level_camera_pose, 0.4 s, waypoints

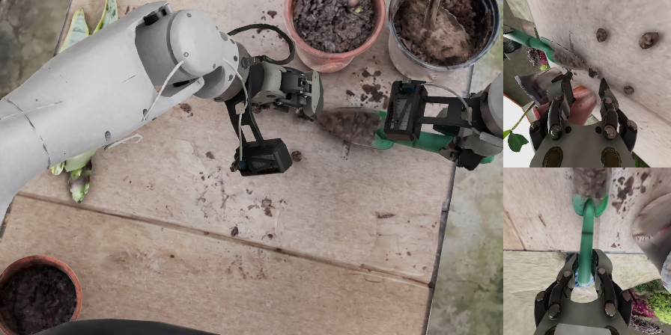R 257 959 226, -22 98 -2, 23 7 97, 23. L 66 990 292, 65 76 -3, -76 65 3, 45. Camera 1024, 0 98 20, 100 0 0
R564740307478598498523507597023 L517747323565576497424565503045

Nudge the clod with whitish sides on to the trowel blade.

R562741307479598498523507597000 L518750322564577497424564503045
